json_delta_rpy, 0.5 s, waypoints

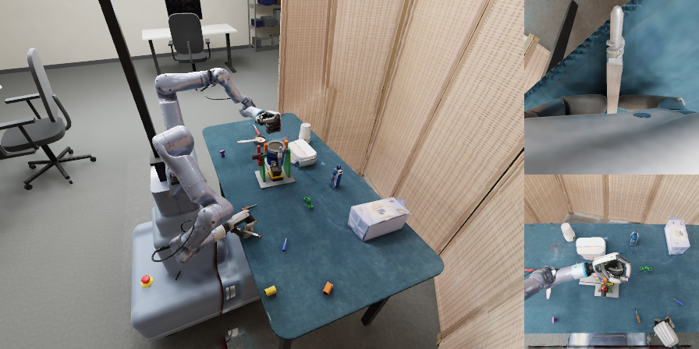R 217 -305 5, 39 -31 -86, 64 77 1, 9, tips -5 112 102, -24 126 131, -28 82 82, -48 88 81, -64 89 70. L 349 -48 384, -80 -53 28, 59 -79 20, 23, tips -17 108 105, -2 129 134, 8 89 66, 27 85 67, 45 85 61. Camera 66 -923 873, 24 73 -65, 95 -32 -1

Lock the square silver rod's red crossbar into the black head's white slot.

{"right": {"position": {"x": -1.0, "y": 0.0, "z": 10.9}, "rotation": {"roll": -0.2, "pitch": 0.4, "yaw": 0.0}, "grip": 0.00, "thumb": {"thumb_x": 0.0, "thumb_y": 0.0, "thumb_z": 0.2}, "index": {"index_x": -0.1, "index_y": 0.8, "index_z": 0.3}}, "left": {"position": {"x": 1.9, "y": -4.3, "z": 3.3}, "rotation": {"roll": -0.2, "pitch": 0.1, "yaw": 0.1}, "grip": 0.00, "thumb": {"thumb_x": 0.0, "thumb_y": -0.1, "thumb_z": 0.3}, "index": {"index_x": 0.0, "index_y": -0.1, "index_z": 0.0}, "ring": {"ring_x": 0.0, "ring_y": 0.0, "ring_z": 0.1}}}
